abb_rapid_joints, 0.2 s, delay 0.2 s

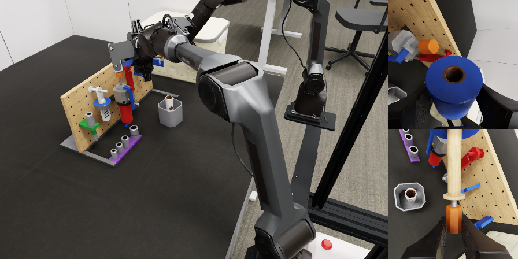R joints 11 102 -84 16 42 -70, 462 -190 214, 53 29 -79, 82 -40 40, 19. L joints -31 121 -110 -15 27 -68, 505 -49 264, 64 -56 -54, 37 -39 84, 60. Camera 50 620 639, 29 -71 -64, -93 -38 1
T_ROB_R: MoveAbsJ [11.3,102.3,-83.8,15.7,41.9,-69.8], vmax, fine, tool0;
T_ROB_R: g_MoveTo 19.4;
T_ROB_L: MoveAbsJ [-30.8,120.5,-110.0,-15.3,27.2,-68.3], vmax, fine, tool0;
T_ROB_L: g_MoveTo 59.8;

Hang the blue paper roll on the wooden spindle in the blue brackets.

T_ROB_R: g_MoveTo 0.0;
T_ROB_L: MoveAbsJ [-31.4,120.6,-110.1,-14.7,27.0,-68.7], vmax, fine, tool0;
T_ROB_L: g_MoveTo 19.3;
